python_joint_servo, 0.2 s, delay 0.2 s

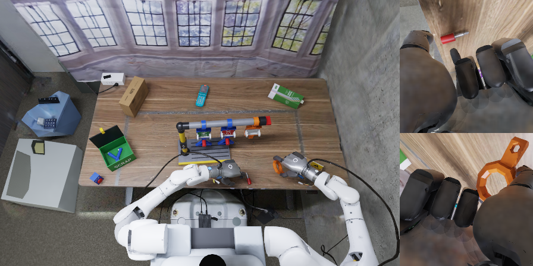R joints -106 -57 39 -107 -46 45 5, 367 -350 125, 19 14 -97, -93 -28 -23, 68, tips -62 -120 240, -62 -205 240, -21 -141 139, -5 -146 136, 10 -155 126. L joints 45 35 49 -115 54 -21 -26, 313 -133 72, -5 -27 -96, 61 -77 18, 35, tips -47 141 228, -48 187 228, -19 148 133, 3 148 132, 18 157 122. Camera -38 34 1387, 43 1 -90, -1 -100 -2
right.servo_j([-1.844, -0.993, 0.674, -1.871, -0.805, 0.792, 0.079])
right.gripper.move(0.068)
right.move_thumb(-0.062, -0.120, 0.240)
right.move_index(-0.062, -0.205, 0.240)
right.move_middle(-0.021, -0.141, 0.139)
right.move_ring(-0.005, -0.146, 0.136)
right.move_little(0.010, -0.155, 0.126)
left.servo_j([0.778, 0.608, 0.853, -2.000, 0.938, -0.360, -0.462])
left.gripper.move(0.035)
left.move_thumb(-0.047, 0.141, 0.228)
left.move_index(-0.048, 0.187, 0.228)
left.move_middle(-0.019, 0.148, 0.133)
left.move_ring(0.003, 0.148, 0.132)
left.move_little(0.018, 0.157, 0.122)

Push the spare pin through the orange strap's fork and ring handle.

right.gripper.move(0.025)
right.move_index(-0.062, -0.204, 0.240)
left.servo_j([0.702, 0.513, 0.989, -2.054, 1.207, -0.369, -0.577])
left.gripper.move(0.034)
